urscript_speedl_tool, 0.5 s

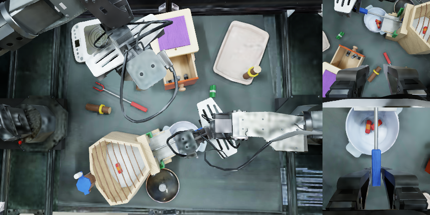R 122 579 -10, -10 99 -5, -39 0 92, 14. L -61 420 119, 19 94 -30, -79 -3 -61, 26. Camera 702, -3 100 9, 100 3 0

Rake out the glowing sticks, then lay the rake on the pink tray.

speedl(in_tool([0.118, 0.005, 0.009, 0.00, 0.01, -0.06]), a=5) # right
rq_move(255) # right
speedl(in_tool([0.000, 0.000, 0.000, 0.00, 0.00, 0.00]), a=5) # left
rq_move(151) # left
